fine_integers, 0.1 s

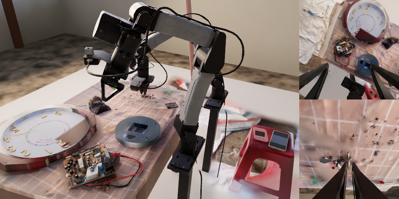R 356 -81 27, 0 0 -100, 100 9 0, 15. L 222 394 296, 41 20 -89, 47 -88 2, 98. Camera -200 939 644, 39 -77 -50, -89 -45 -1
35604,-8108,2676,21194,23172,53,1546,22214,39438,29615,-28709,-7237,-6993,9820

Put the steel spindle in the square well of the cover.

35546,-8244,1762,21358,23002,92,1456,22236,39448,29608,-28712,-7233,-6993,9820
